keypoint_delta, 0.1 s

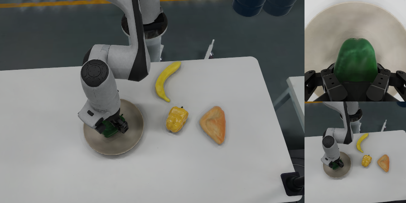R -136 824 343, 1 100 0, -77 0 63, 62. Camera 859, 1 88 47, 100 -1 0

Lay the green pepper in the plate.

R500500500518500485482500515
